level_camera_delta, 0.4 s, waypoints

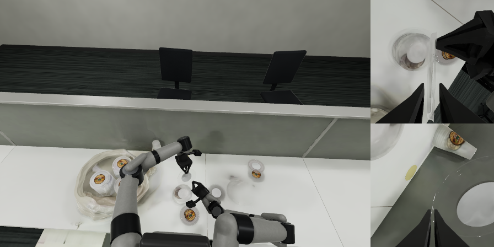R 67 1037 500, -46 36 81, -54 -84 7, 4. L 18 957 533, 18 93 -32, 43 -37 -83, 17. Camera 1197, 1 72 69, 100 -2 0

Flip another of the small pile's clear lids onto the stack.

R500500500500500500496 L501509494498501500484
